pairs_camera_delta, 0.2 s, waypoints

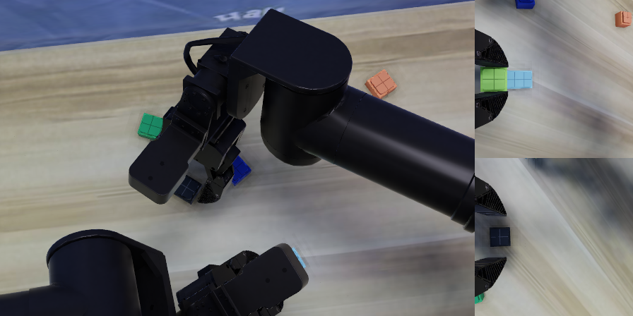R -68 30 912, -22 47 85, -83 -54 9, 53. L 32 155 879, 40 -8 91, 52 84 -16, 30. Camera 972, 0 -19 -98

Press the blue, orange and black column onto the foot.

R: position x=+0 y=-3 z=+5 rotation rx=+0.8 ry=+1.1 rz=-1.2 grip=+1 | L: position x=+0 y=+0 z=+0 rotation rx=+0.0 ry=+0.1 rz=+0.0 grip=-30
